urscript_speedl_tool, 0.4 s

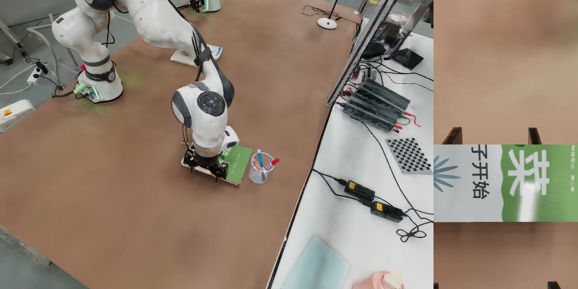R 19 782 452, 0 100 0, 93 0 -36, 88. L -40 689 1474, 15 94 32, 39 -35 85, 58. Camera 881, 6 80 60, 100 -8 0

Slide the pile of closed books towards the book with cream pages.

speedl(in_tool([0.021, -0.017, 0.142, 0.00, 0.00, 0.00]), a=5) # right
rq_move(0) # right
speedl(in_tool([-0.025, -0.028, 0.005, 0.16, 0.21, -0.16]), a=5) # left
rq_move(214) # left
